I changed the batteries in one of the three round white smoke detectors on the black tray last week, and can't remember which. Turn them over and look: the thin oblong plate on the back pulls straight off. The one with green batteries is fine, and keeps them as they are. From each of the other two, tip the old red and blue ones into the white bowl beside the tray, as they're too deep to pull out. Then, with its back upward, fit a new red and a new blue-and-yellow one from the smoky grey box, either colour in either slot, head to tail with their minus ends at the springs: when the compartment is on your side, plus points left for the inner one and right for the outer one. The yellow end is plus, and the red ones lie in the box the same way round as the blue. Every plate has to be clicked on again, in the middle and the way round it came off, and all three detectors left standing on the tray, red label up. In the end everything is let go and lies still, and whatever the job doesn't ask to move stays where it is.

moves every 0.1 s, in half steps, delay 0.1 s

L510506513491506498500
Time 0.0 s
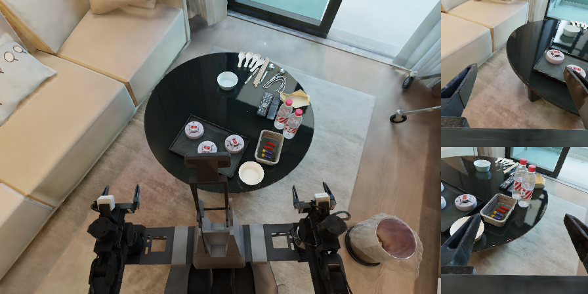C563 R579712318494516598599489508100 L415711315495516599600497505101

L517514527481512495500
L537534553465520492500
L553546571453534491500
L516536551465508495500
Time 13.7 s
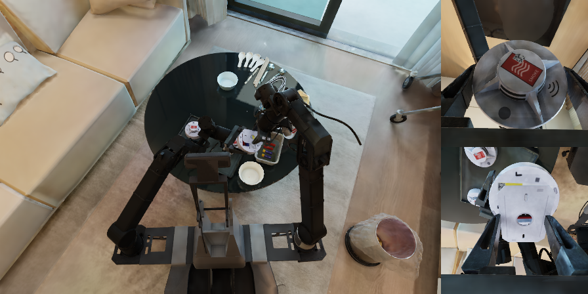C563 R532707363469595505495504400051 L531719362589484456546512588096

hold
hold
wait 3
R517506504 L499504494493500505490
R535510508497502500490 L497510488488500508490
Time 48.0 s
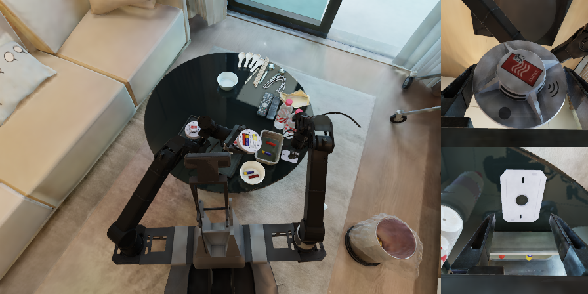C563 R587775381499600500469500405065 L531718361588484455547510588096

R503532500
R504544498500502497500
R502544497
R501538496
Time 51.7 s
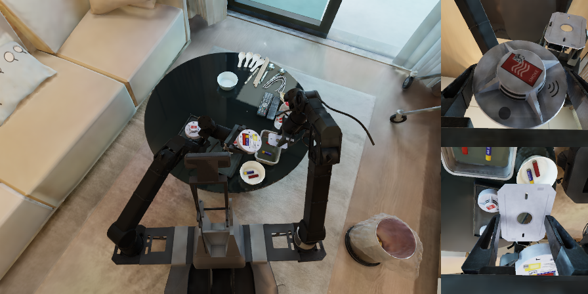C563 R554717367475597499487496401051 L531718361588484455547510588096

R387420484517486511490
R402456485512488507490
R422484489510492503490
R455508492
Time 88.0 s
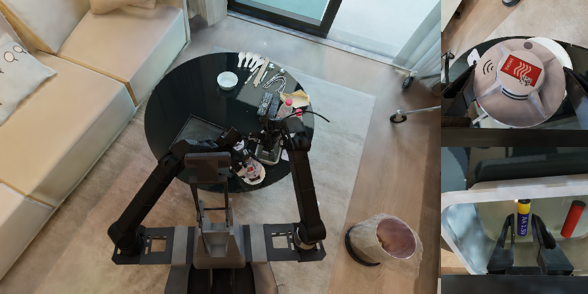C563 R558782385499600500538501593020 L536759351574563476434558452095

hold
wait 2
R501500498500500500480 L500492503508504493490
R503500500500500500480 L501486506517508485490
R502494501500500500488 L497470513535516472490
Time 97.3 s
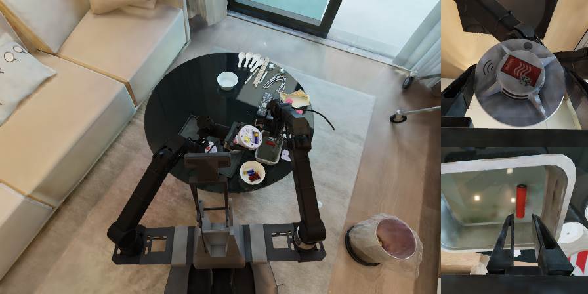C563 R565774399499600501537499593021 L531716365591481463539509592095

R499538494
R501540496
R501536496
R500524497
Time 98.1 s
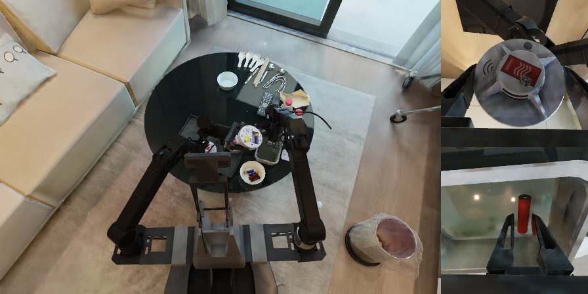C563 R565782398500600500537500593021 L531716365591481463539509592095

hold
hold
R500502500500502500479
R500502500500500500479
R500502500500500500488
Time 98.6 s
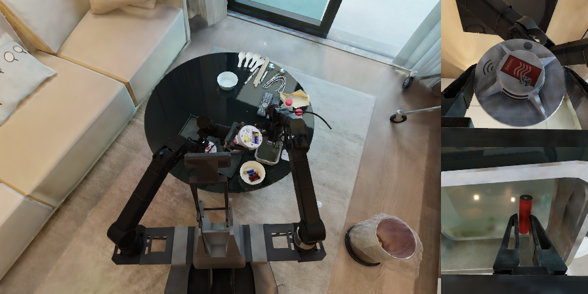C563 R565782398500600500537500593013 L531716365591481463539509592095

R500500500500500500488
R500502500500500500488
R500496500
R500488500
R498464499500498503490
R498442499499494504490
R493404499503474515490
R487382500507454526490
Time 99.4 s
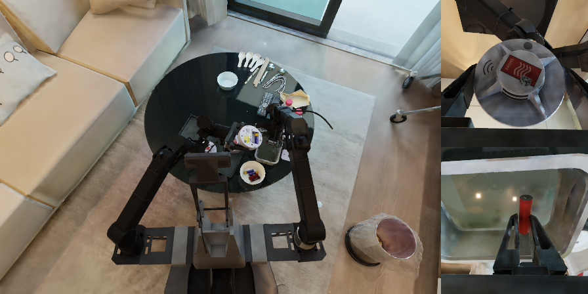C563 R564775396495600498528503596013 L531716365591481463539509592095

R492362488513438531490
R492354478518428535490
R487352462519424528490
R485358455523424519490
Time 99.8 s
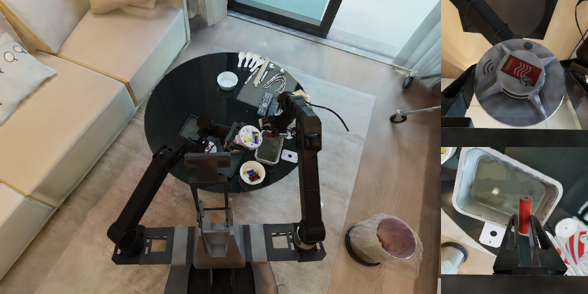C563 R562748392473596499477494597013 L531716365591481463539509592095

R473364448528422510490
R465364444532422502490
R448370438533422501490
R439380436534420499490
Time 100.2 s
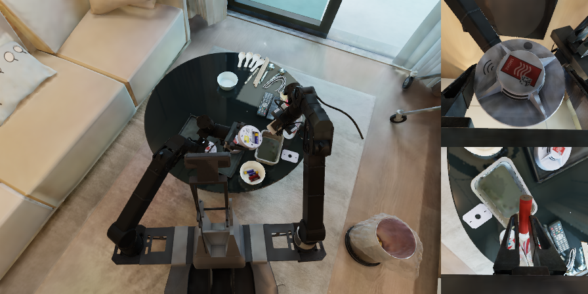C563 R555724381469595501429476566013 L531716365591481463539509592095

R430394434536422500490
R426406433535424505490
R434438445526440506490
R447472458516460505490
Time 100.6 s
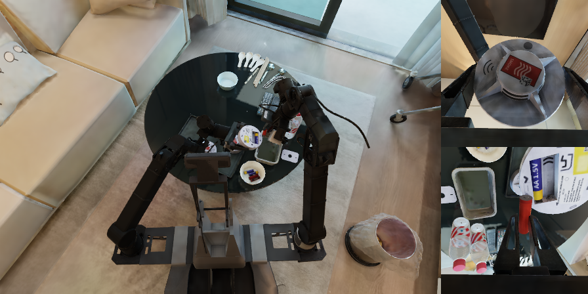C563 R541706370465593507408464514013 L531716365591481463539509592095

R466500475506480502490
R482510488503492500490
R494506495
R498498496
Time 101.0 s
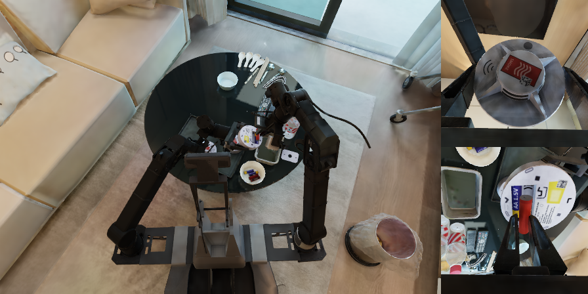C563 R536708367464593506407464505013 L531716365591481463539509592095

R500494497
R501494498
R501494498
R501494498
R501496498
hold
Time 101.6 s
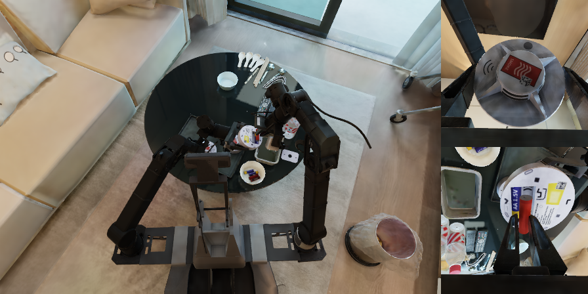C563 R536707367464593507407464505013 L531716365591481463539509592095

hold
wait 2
R494506498
R490510497498500499490
R487518497498500496490
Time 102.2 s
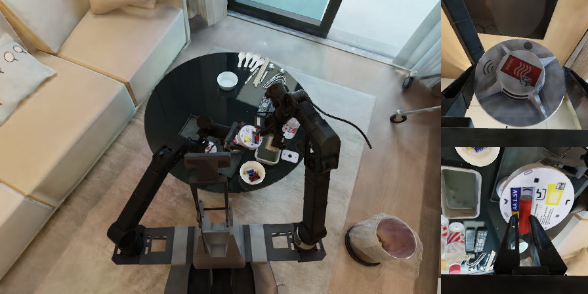C563 R536708366464593507407464504013 L531716365591481463539509592095

R486522499
R488522498
R493520499
R496512505
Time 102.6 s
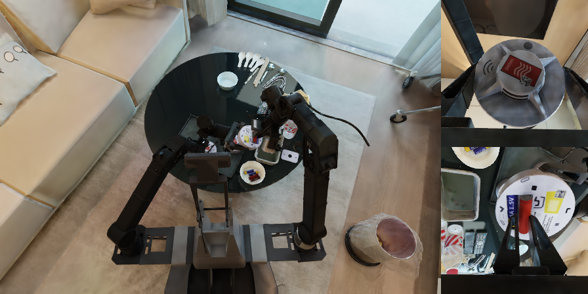C563 R534711366465593507406465504013 L531716365591481463539510592095

R498506506
R499504507
R498506509
R499504504
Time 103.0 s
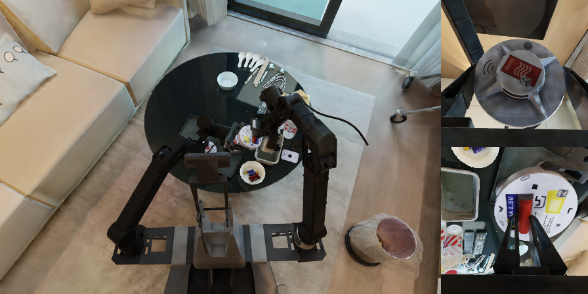C563 R534712367465594507406465504013 L531716365591481463539510592095

R500502503
R499504502
hold
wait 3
R500502500498500499514
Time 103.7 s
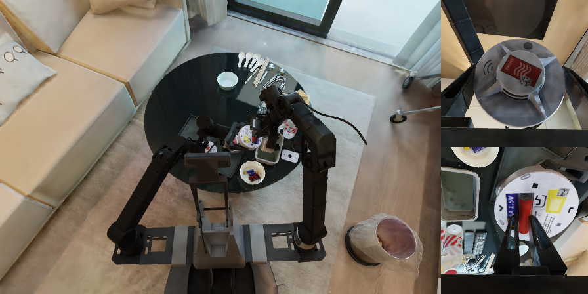C563 R533712367466594507406465504013 L531716365591481464539510592095

R500502500498500499508
R500500500500500500505
hold
hold
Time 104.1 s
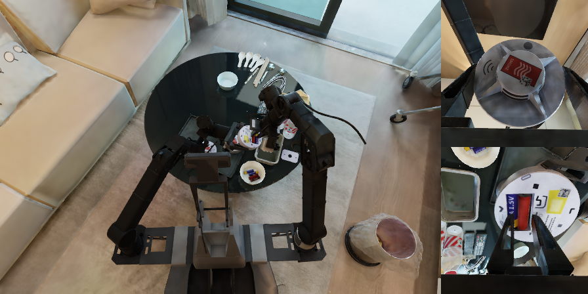C563 R533712367466594506406466505021 L531716365591482464538510592095

hold
R503494500
R503492500
R507480498
R510470498
R510472500
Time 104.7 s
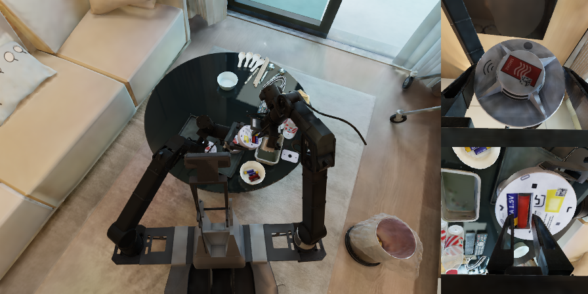C563 R534709367466594506406466505021 L531716365591481464538510592095

R509478502
R504488501
hold
hold
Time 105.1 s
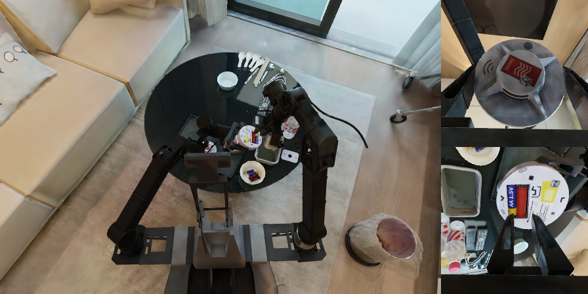C563 R535706367466594507406465505021 L531716365591481464539510592095

hold
R516506505497512500540
R530510511494522501540
R560526518487546500532
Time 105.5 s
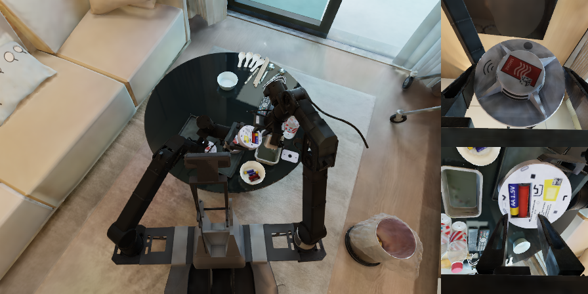C563 R538707368466594507407466512053 L531716365591481464539510592095

R581538524484566500513
R594562524482574493500
R592578523480576489500
R585596519479574488500
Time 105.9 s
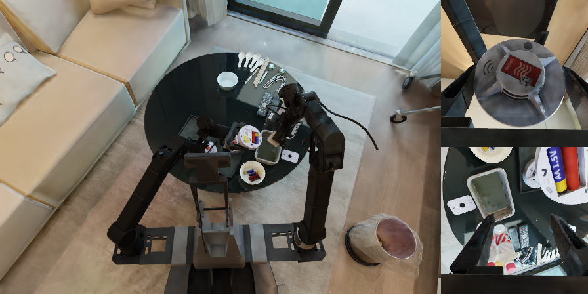C563 R554718373473596511425472560066 L531716365591481464539510592095

R577606518477570487500
R573616515477568487500
R570618515479568488500
R571618513480568489500
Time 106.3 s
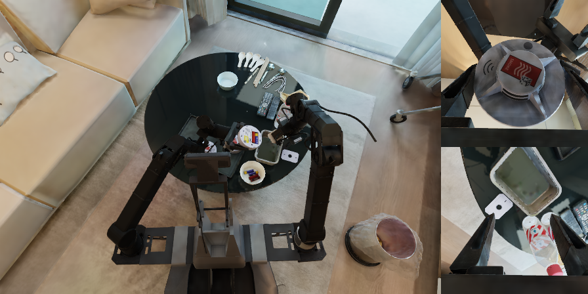C563 R569738378486599507463488592066 L531716365591481464539510592095

R571616513485570490500
R568618511488570490500
R565618508488566490500
R549610506489552491500
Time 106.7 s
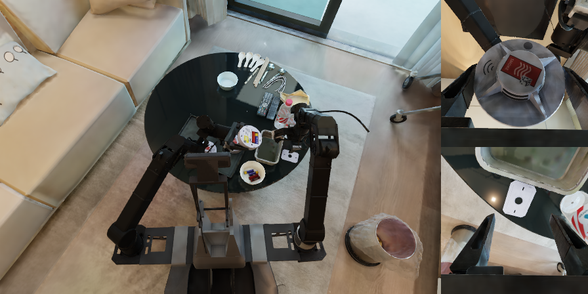C563 R582760381495600503512497599066 L531716365591481464539510592095

R537600504492540494500
R520568501495522496500
R510542498498508499500
R504518498
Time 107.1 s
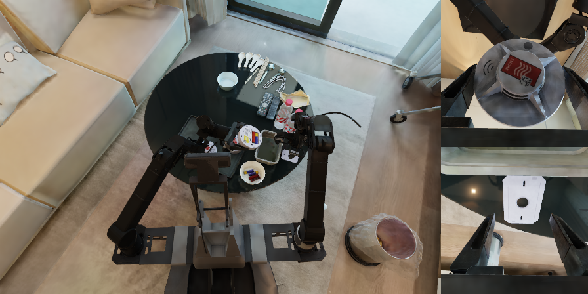C563 R587775382498600500529501596066 L531716365591481464539510592095

R503506500
hold
hold
R501508498
R501516498
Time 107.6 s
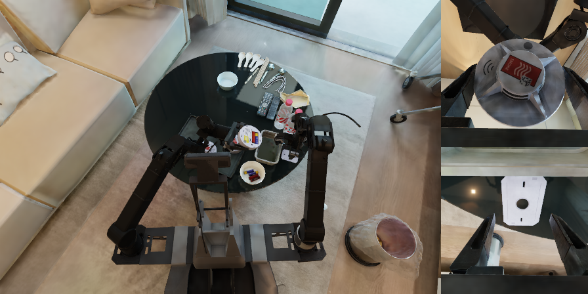C563 R587776382498600501530500595066 L531716365591481464539510592095

R502530497498500499500
R504542495
R504542495497502498500
R502538497
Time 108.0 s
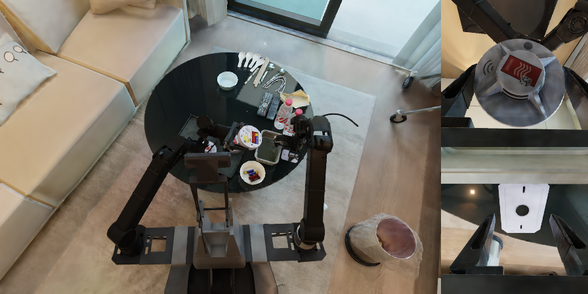C563 R588782381499600500531500595066 L531716365591481464539510592095

R500524500
R500514500
R500508500
R500506500
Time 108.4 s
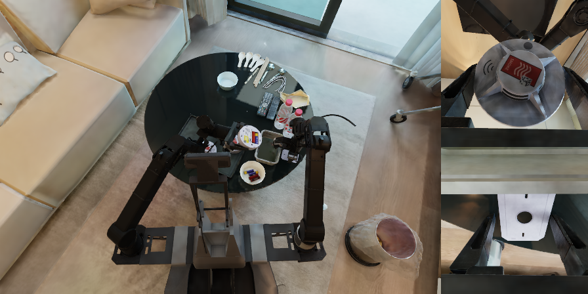C563 R588785381499600500531500595066 L531716365591481464539510592095

R500506500
R500508500
R500506500
R500506500
R501506498
R500506500
R500506500500500500460
R500506500500500500460
R500506500500500500460
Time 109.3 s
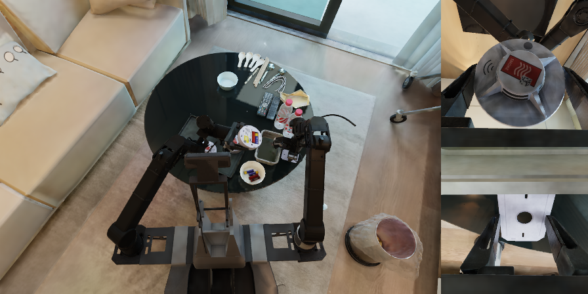C563 R588785381499600500531500595051 L531716365591481464539510592095

R501506498500500500460
R501506498500500500460
R500506500500500500460
R500506500
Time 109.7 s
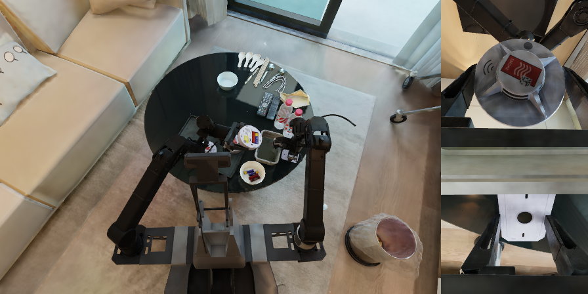C563 R588785381499600500531500595051 L531716365591481464539510592095

R500506500
R501492498
R501480498
R503442490499498504490
R505408484499496507490
R495374483502494510490
R482364481502492510490
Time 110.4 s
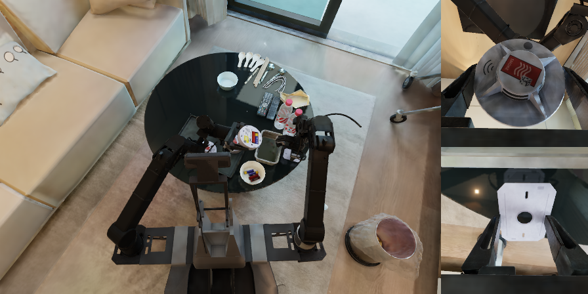C563 R588772378495600498529504595051 L531716365591481464539510592095

R457364481504492511490
R440368485508492509490
R423372490510490510490
R419374489510490513490
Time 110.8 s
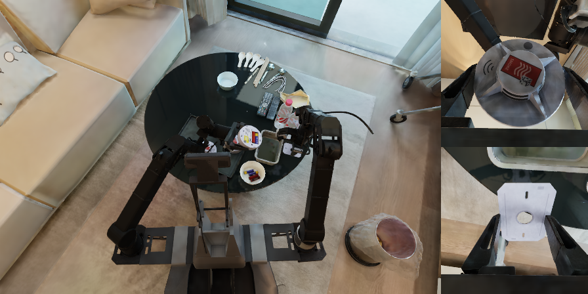C563 R578748373489599498524504597051 L531716365591481464539510592095

R421374490510492516490
R422374489512492517490
R419376489513490518490
R416380487512490520490
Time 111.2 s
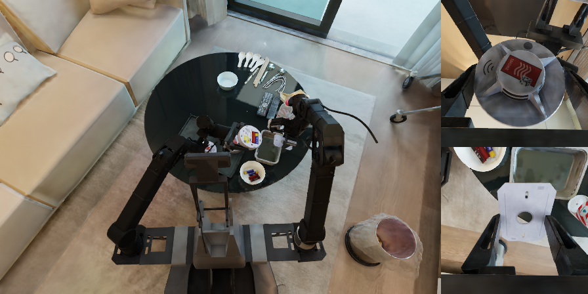C563 R563726371477597503519502598051 L531716365591481464539510592095

R404394485511488519490
R394408485509488515490
R394436485507488511490
R402458485507488508490
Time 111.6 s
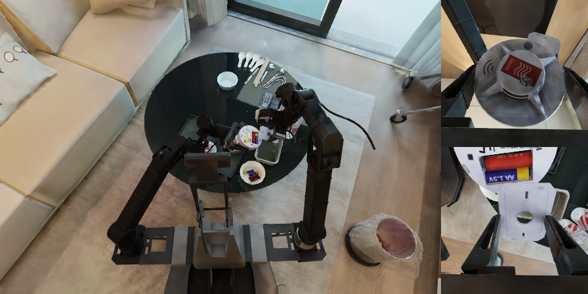C563 R543708369466594507513497599051 L531716365591481464539510592095

R433484487503492502490
R460498489
R485498493
R495496496
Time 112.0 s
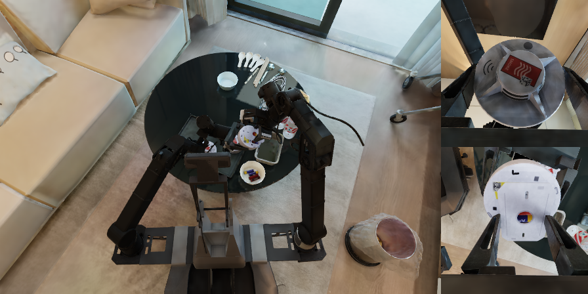C563 R533708368465594507510497599051 L531716365591481464539510592095

R500494497
R500494497
R501496496
R501496496
R501496498
hold
R498500496
R495502493499498502490
R491504493
R491506495
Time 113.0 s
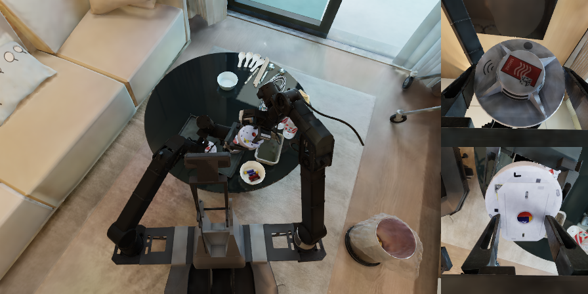C563 R533708367466594506509497600051 L531716365591481464539510592095

R493506497
R496506499
R496510499
R496516499
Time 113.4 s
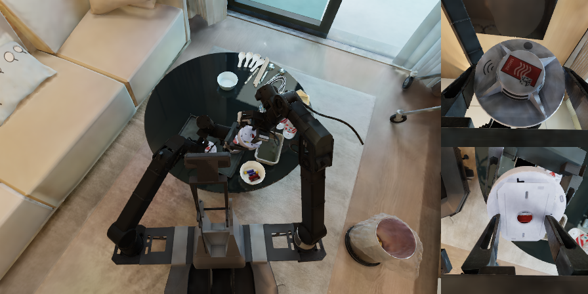C563 R531710366465593506509497600051 L531716365591481464539510592095

R494522498
R493528497
R494528495
R495524493 L500494500
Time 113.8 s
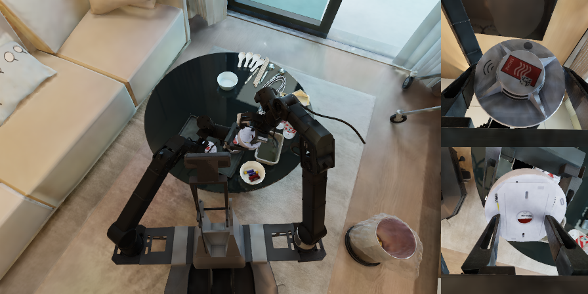C563 R531712367464593508510495599051 L531718365591482464539510592095

R495518493 L500490500
R497516495 L502490501
R495514493 L502490501
R495514493 L502490501
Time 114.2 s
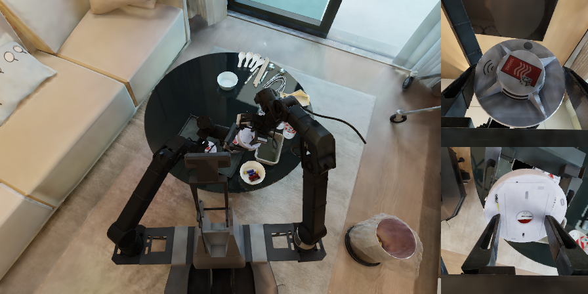C563 R531712367464593509510494599051 L531718365591482463539510592095

R497514495 L502490501
R497514495 L502492501
R495516496 L500492500
R495516496 L500494500
R497516495 L501494498
R497512495 L501494498
R498506496 L500496500
R500496497
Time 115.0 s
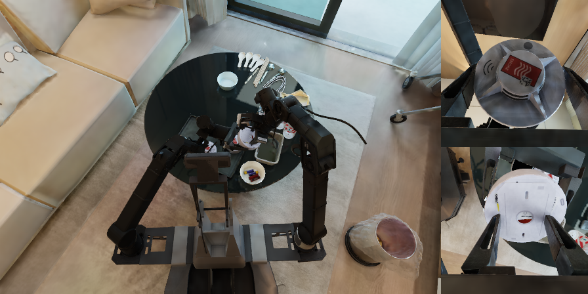C563 R531711367464593509510494599051 L531717365591482463539510592095

R504490498
R503492500 L500508500
R503494500 L499512502
L498516503
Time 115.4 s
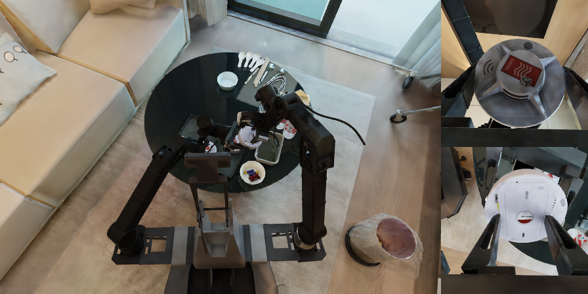C563 R531709366465593507509495600051 L531714365591481464538508592095

L498518503
L499516502
L499514502
L499512502
